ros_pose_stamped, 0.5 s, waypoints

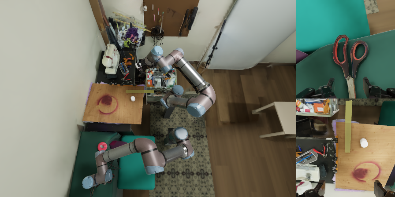R 378 -276 425, 49 0 -87, -1 100 -1, 88. L 693 582 42, -1 0 -100, 20 98 0, 56. Camera 284 394 1450, 1 -38 -93, -100 -2 0
right_pose: {position: {x: 0.3784, y: -0.2755, z: 0.4252}, orientation: {x: -0.007, y: 0.967, z: -0.002, w: 0.253}}
right_gripper: {position: 0.0876}
left_pose: {position: {x: 0.6932, y: 0.5817, z: 0.0422}, orientation: {x: -0.103, y: -0.995, z: 0.000, w: 0.005}}
left_gripper: {position: 0.0557}

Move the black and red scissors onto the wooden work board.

left_pose: {position: {x: 0.6939, y: 0.5931, z: 0.0296}, orientation: {x: -0.082, y: -0.997, z: 0.001, w: 0.001}}
left_gripper: {position: 0.0559}
